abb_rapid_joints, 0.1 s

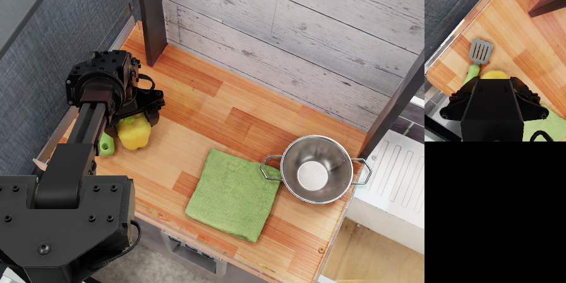R joints 27 19 22 2 48 -21, 283 148 44, 0 1 -100, 73 -68 0, 43. Camera 64 -88 766, 32 16 -93, 46 -89 0
MoveAbsJ [27.4,18.8,21.6,2.1,48.2,-20.8], vmax, fine, tool0;
g_MoveTo 43.4;

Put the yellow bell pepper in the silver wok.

MoveAbsJ [27.3,17.6,20.7,2.1,50.0,-20.9], vmax, fine, tool0;
g_MoveTo 30.4;
